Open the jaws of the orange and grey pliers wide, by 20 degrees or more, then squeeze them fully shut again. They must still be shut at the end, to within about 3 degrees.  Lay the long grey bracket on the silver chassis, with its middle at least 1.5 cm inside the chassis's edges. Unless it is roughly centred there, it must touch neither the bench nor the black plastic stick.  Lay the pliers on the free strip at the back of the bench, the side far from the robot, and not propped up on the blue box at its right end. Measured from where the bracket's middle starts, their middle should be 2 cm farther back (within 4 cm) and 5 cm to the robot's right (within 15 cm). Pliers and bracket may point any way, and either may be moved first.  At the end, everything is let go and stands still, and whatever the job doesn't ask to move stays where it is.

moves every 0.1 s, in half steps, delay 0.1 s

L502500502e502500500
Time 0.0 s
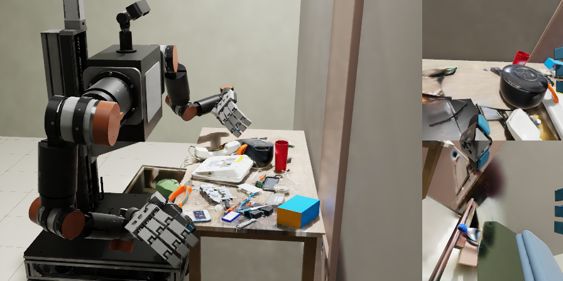C520 R485687562575566494508501600142e399677565 L533684799577564494525462411144e468671828

L511500505498498502500e506496501
L521498510496494502500e512492503
L532498515496490504500e518490502
L542498520495488507500e524486504
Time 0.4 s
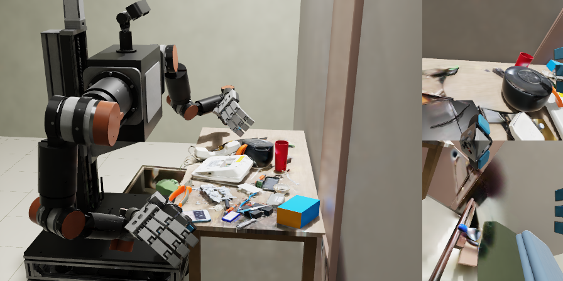C520 R485687562575566494508501600142e399677565 L535684800576565494527461412144e470670828

L549496526495486507500e531480507
L553496527493484509500e533476507
L559498529491484511500e537472509
L561498530491482511500e541466510
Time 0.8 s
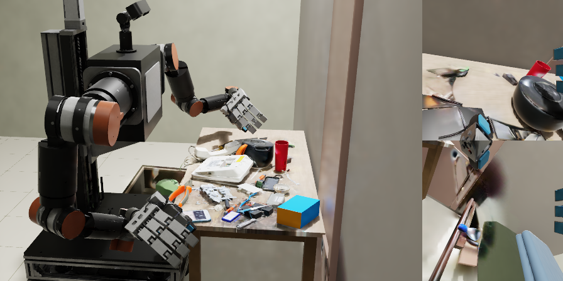C520 R485687562575566494508501600142e399677565 L547684806572570500540459418144e477666829

L561498532489482513500e541464508
L559498531489482515500e543458510
L557498529489482515500e541456510
L553498525487484515500e541452512
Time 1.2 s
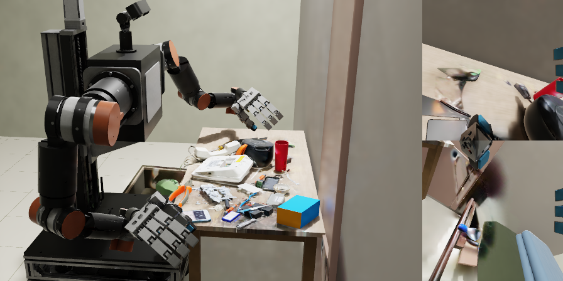C520 R485687562575566494508501600141e399677565 L559684813563577504556458428144e486657831

L548498520488484517500e541446512
L543498514488486519500e537444513
L537496507486488519500e538438515
L528492497486490519500e531440513
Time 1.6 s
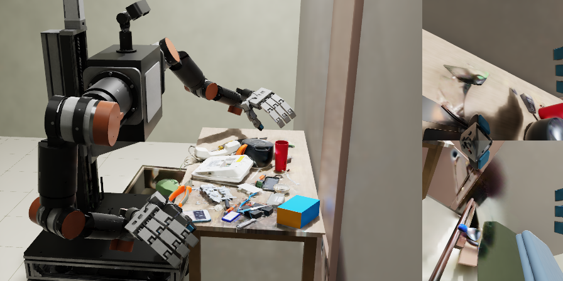C520 R485687562575566494508501600141e399677565 L569685816551586503569461439144e494646834

L521490488486492517500e527440514
L512488481486496517500e525438514
L504486474486498519500e523438514
L499478466486500517500e520434516
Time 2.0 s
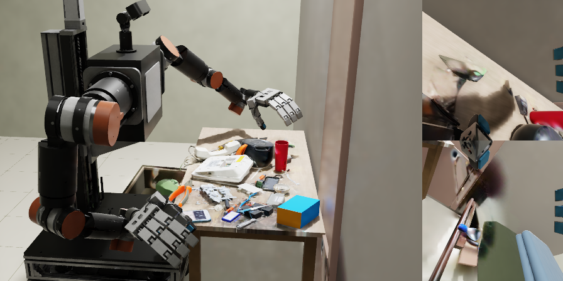C520 R485687562575566494508501600141e399677565 L573684813538592496577465447144e500633837

L492472459485502515500e513436515
L486472453487504515500e509440515
L479466448487506513500e505442514
L475462446487508511500e501446514
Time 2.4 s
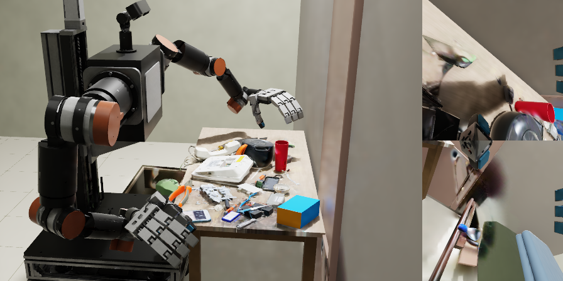C520 R485687562575566494508501600141e399677565 L570679803526595485580470448144e502619840

L471462446487508511500e499450514
L469460447489508509500e497454512
L467460449491510507500e497456510
L468460455490510505500e495464509
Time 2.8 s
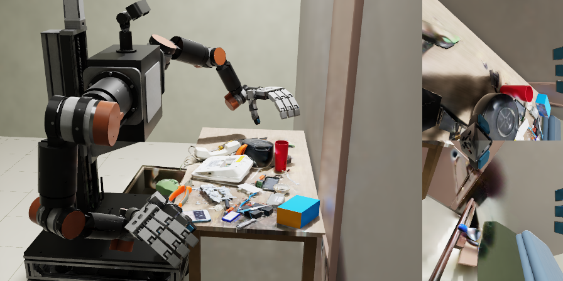C520 R485687562575566494508501600141e399677565 L563671792517595476579472446144e502609842

L470464461492508505500e495468509
L475468464494508503500e495472507
L479472472494506503500e496480504
L484480481496504502500e496486504
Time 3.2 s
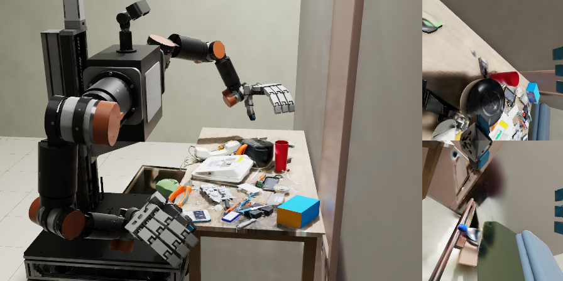C520 R485687562575566494508501600141e399677565 L557664783513594470576471442144e502602844

L491490491e498492502
L498496496e500498500
hold
hold
